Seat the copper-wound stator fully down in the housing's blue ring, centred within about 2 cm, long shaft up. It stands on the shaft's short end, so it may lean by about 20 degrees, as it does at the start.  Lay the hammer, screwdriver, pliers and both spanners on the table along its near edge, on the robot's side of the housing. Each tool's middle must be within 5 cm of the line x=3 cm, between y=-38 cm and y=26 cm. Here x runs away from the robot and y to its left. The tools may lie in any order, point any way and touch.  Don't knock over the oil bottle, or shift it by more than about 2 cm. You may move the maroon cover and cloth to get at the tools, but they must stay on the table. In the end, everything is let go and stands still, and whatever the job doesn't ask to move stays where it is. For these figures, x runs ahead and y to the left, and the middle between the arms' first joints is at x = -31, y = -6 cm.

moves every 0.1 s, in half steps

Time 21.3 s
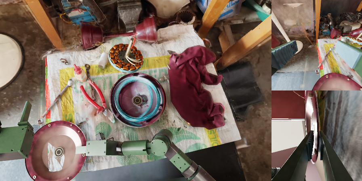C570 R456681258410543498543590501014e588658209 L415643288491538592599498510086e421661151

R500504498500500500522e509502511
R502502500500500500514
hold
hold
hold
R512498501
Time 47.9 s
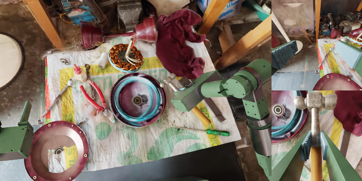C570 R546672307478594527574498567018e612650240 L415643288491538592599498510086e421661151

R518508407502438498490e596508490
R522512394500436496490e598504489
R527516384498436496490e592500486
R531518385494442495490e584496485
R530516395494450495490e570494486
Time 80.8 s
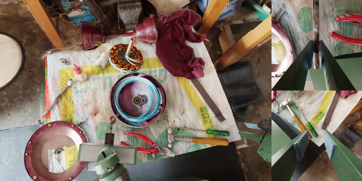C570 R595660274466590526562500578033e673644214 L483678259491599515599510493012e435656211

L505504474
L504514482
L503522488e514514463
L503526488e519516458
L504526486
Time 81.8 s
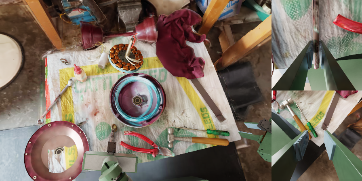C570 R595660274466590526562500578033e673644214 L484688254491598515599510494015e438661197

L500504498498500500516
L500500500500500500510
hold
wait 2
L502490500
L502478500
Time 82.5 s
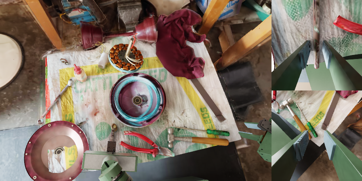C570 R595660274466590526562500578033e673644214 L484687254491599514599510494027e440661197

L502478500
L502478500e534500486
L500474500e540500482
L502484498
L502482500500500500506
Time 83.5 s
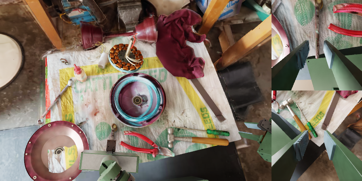C570 R595660274466590526562500578033e673644214 L485678254491599514599510493033e449660196

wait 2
L498500504e498500502
L488500515500504502500e497498508
L476500532500506502500e496496514
L465500546500506504500e496494522
L456498556498508504500e493492529
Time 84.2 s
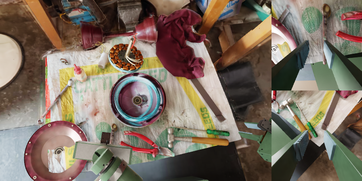C570 R595660274466590526562500578033e673644214 L478678262489598514599513488033e448659199

L447496565496510504500e492490535
L436494571498510504500e492488539
L430492573498512502500e489486541
L426490572496512500500e491484543
L424488572496512500500e493480546
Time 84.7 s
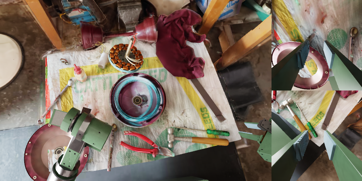C570 R595660274466590526562500578033e673644214 L459677281489599511596514476033e446655210

L422488570496514498500e493478546
L423486564497514494500e493478546
L425486556497514492500e493478542
L430486551499514492500e494478540
L437486545501514490500e496478536
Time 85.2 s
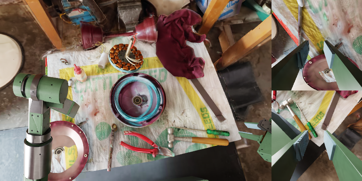C570 R595660274466590526562500578033e673644214 L439674296497599509592507461033e444649221

L444488538501514490500e496478534
L450488533503512490500e497480530
L461490526503510490500e499482524
L470494519503508492500e498486520
L478494514503506494500e498490514
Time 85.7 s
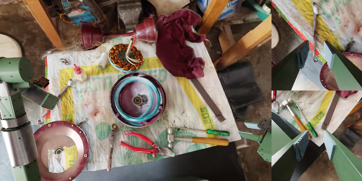C570 R595660274466590526562500578033e673644214 L428672303506599511588500452033e444645227

L489496509e499494510
L496498504e500498504
hold
hold
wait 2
L502512502
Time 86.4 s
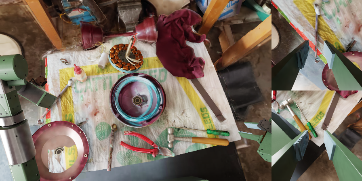C570 R595660274466590526562500578033e673644214 L427672304507599512587500451033e443644228

L502524504500502500500
L500528504
L500528502
L502520502e483510490
L502520502e481510490
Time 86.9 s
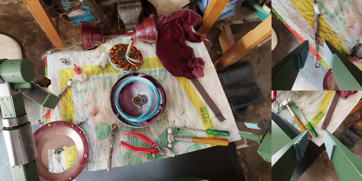C570 R595660274466590526562500578033e673644214 L428678305508599512587499450033e442646226

L500526502
L500528502500502500500
L502528502
L502526502
L502526502
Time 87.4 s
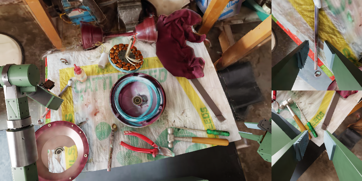C570 R595660274466590526562500578033e673644214 L428685306508599512586500450033e441648224

L502526502e485508490
L502528502e483508490
L500520502
L500506500500500500468
L500500500500500500468
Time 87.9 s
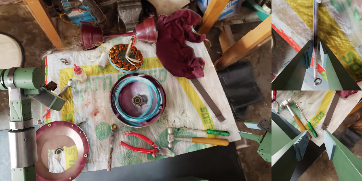C570 R595660274466590526562500578033e673644214 L429689307508599512586499449013e439649222

L492504495500500502484
L498500498500500500492
L500500500500500500492
L500500500500500500492
L500488500
L500476500
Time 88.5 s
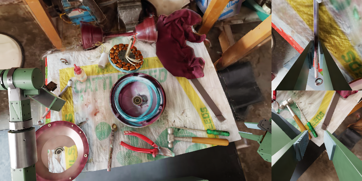C570 R595660274466590526562500578033e673644214 L429688306508599512586499449010e439649222

L500474500
L500474500
L500472500
L500472500
L502472500
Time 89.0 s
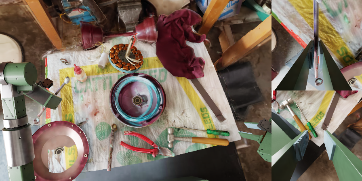C570 R595660274466590526562500578033e673644214 L428681306508599512586499449010e439647225

L500480502e487496507
L500480502e485496508
L500474500
L500480500
L500492500
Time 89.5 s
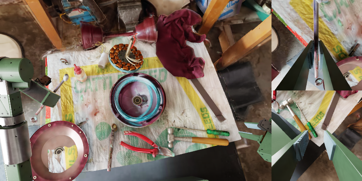C570 R595660274466590526562500578033e673644214 L429675306508599512586499449010e438646227

hold
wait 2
L505500494500490500492
L509500487500482500492
L512500481500476500492
L515500477500472500492
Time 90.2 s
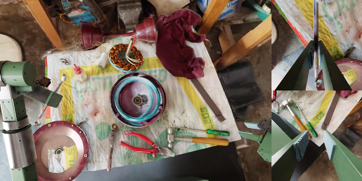C570 R595660274466590526562500578033e673644214 L430674304506599514593500463010e442647225

L514500481500480500492
L514502481500480500492
L516502480500476500492e510510483
L518502480498478500492e506510483
L518502480498486500492
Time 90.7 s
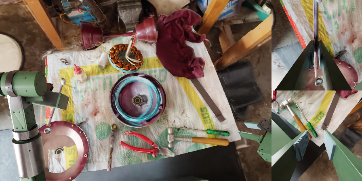C570 R595660274466590526562500578033e673644214 L434675298503599514599500483010e447649221

L520502480500492500492
L520502482500494500492
L520502482500494500492e498510482
L522502482500494500492e492512481
L518502484
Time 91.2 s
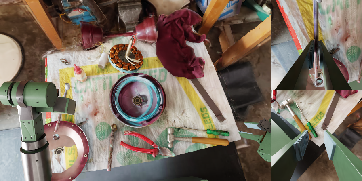C570 R595660274466590526562500578033e673644214 L440675294502599514599499489010e449651216

L518502484
L520502482
L522502482
L524502484e490510485
L524502483e484512484
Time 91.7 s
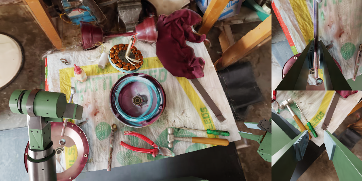C570 R595660274466590526562500578033e673644214 L446675289503599514599499489010e451653213

L520502482
L520504484
L518502486
L520502486e489508489
L522502484e485508488
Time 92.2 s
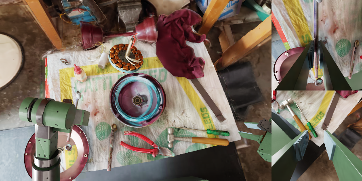C570 R595660274466590526562500578033e673644214 L451675285502599514599499489010e450654209

L520502482
L522502482
L522502482
L522502484e491506489
L522502484e487508489
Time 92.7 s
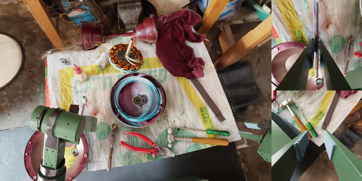C570 R595660274466590526562500578033e673644214 L457676281502599514599499489010e451656206

L518502486
L520502486
L522502484
L522502482e491506489
L522502482e485506490
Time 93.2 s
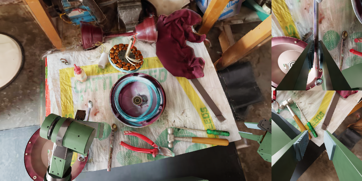C570 R595660274466590526562500578033e673644214 L463676276502599514599499489010e451657203

L520502484
L522502484
L522502482
L518502484e493504493
L518504486e487504495
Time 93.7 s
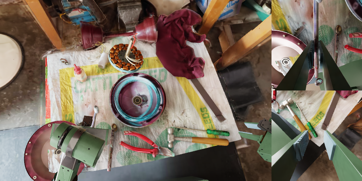C570 R595660274466590526562500578033e673644214 L469677272502599514599499489010e451658200

L520506486
L522506484
L522506484
L522506484
L522506484e489504493
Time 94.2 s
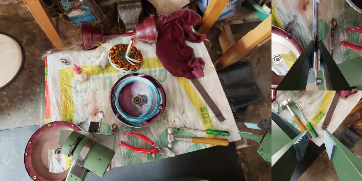C570 R595660274466590526562500578033e673644214 L474678268502599513599500489010e452659197

L515516488e479506492
L507524493
L505526494
L504524496
L502524498
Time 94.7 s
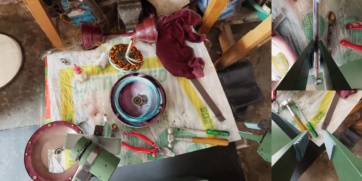C570 R595660274466590526562500578033e673644214 L476684266502599513599499489010e449660194

L500526498e477506491
L500526498e475506493
L498520500
L500510500500498500516
L500502500500498500516
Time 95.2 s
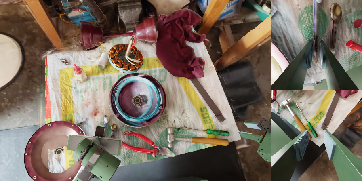C570 R595660274466590526562500578033e673644214 L476689266502599514599499490020e446661192

L500500500500500500510
hold
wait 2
L500488500
L500476500
L500478500
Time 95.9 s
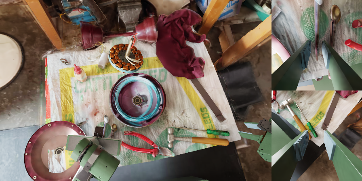C570 R595660274466590526562500578033e673644214 L476686266502599513600499490025e446661193

L500478500
L500474500
L502484500e490498517
L502482502500500500531e488498519
L498476502500500500531
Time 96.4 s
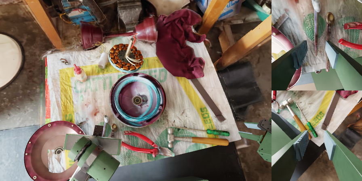C570 R595660274466590526562500578033e673644214 L476680266502599513599500490048e446660197

L500478500500500500515
L500490500
hold
hold
hold
L505498513504502500500e497498506
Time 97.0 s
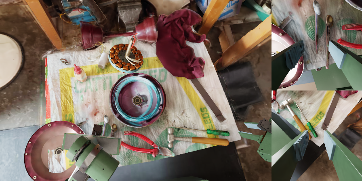C570 R595660274466590526562500578033e673644214 L476678266502599514599500490056e446659200

L515494550510510499500e495492526
L530484598519518496500e492484551
L539472637529522495500e488474573
L546458664535526496500e484464587
L549444678537528496500e486454595
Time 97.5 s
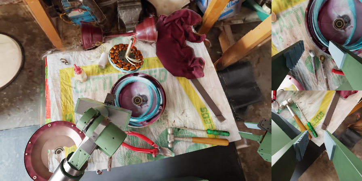C570 R595660274466590526562500578033e673644214 L487671299510593536595501470056e444652216

L547430680539528496500e485446597
L544420672537526496500e486442591
L536416653534522498500e487442583
L526420628530518497500e489448567
L520436595522514498500e493458549
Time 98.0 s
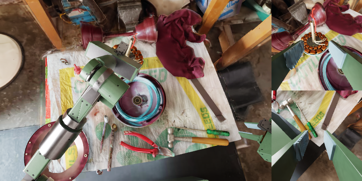C570 R595660274466590526562500578033e673644214 L497651339523577559587511452056e441639236

L510458555514508500500e497472530
L504482521506502501500e499490512
L502496504
hold
hold
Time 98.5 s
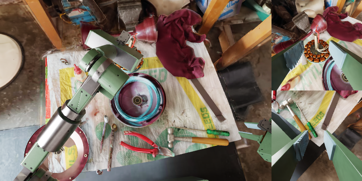C570 R595660274466590526562500578033e673644214 L498647345525575562586513450056e440636240

hold
L500512502
L499524506
L501526508
L501526508498500498500
L500520504
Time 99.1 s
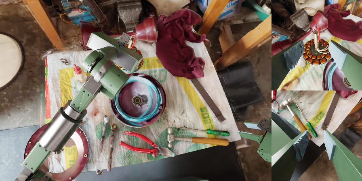C570 R595660274466590526562500578033e673644214 L498652346525575562586512450056e440637239

L500520504
L501526508e488500501
L501528508e486500502
L499526506
L499526506
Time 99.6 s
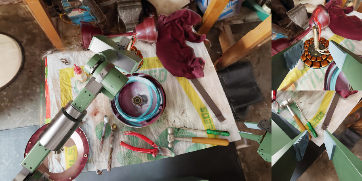C570 R595660274466590526562500578033e673644214 L498659348525575561586512450056e438637238

L501526508
L501522506
L503520508
L503522512
L503524512
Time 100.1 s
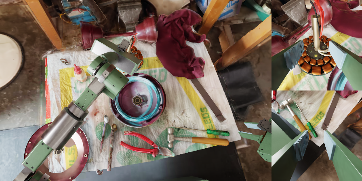C570 R595660274466590526562500578033e673644214 L498667350525575561586512450056e438638238

L505522513
L506520515
L508520517
L508520517e498488514
L505512511e495488513
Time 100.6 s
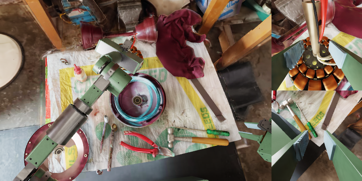C570 R595660274466590526562500578033e673644214 L501672354525575561586512450056e440636240

L500504504498500500460
L500500500498500500460
L500498500500500500461
L500500500500500500481
L500500500500500500488
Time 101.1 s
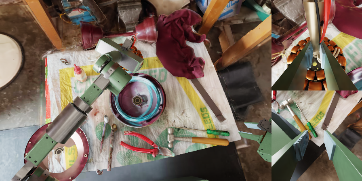C570 R595660274466590526562500578033e673644214 L500672355525575561586511451014e439635241

L500500500500500500487
L500500500500500500487
L498488504
L495478506
L495472506
L495470508
L499474508
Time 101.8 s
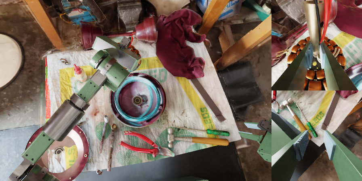C570 R595660274466590526562500578033e673644214 L498669355524577559586510451014e438634242

L500472504507502495490
L500468500511502489490
L500468500514500485490
L498468498514500485490
L498478500509500493490
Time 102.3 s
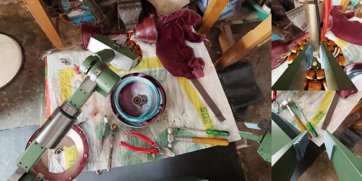C570 R595660274466590526562500578033e673644214 L497663354531569565587506451014e434638237

L500480500507500493490
L500470496509500489490
L500466496511500487490
L500468496514500485490
L500480498509500491490
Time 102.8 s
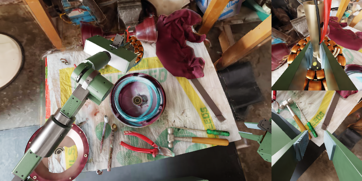C570 R595660274466590526562500578033e673644214 L497657353537561570588502452014e432642233

L498480498507500493490
L500468498511500489490
L500476500509500493490
L500488500
L502492502
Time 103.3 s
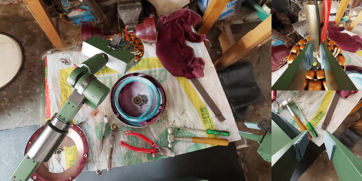C570 R595660274466590526562500578033e673644214 L497654352540556573588500452014e430644230

L502492502
L502492502
L502492502
L502490504
L502490504
L502492502
L502492502
L502492502
L502490502
L502490504
L500494502
L502496500
L502496502
L500494502
L502494502
L502496502
L500494502
L500494502
L502496500
L502494500
L500494502
L505494490
